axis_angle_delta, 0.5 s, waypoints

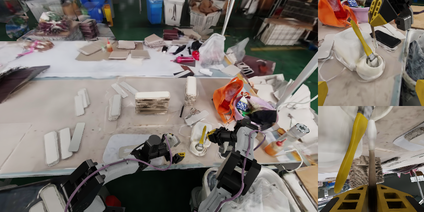R 392 -309 175, 38 66 -64, -78 61 16, 9. L 306 -131 187, 44 -85 -28, -88 -47 1, 94. Camera -56 -38 879, 68 3 -73, 7 -100 2

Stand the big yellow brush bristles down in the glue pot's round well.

right position: -0.6 3.2 -3.0; rotation: 0.74 0.67 0.07 3.6; gripper: 0.0
left position: -0.8 0.2 -0.1; rotation: 0.38 -0.37 -0.85 1.7; gripper: 9.4
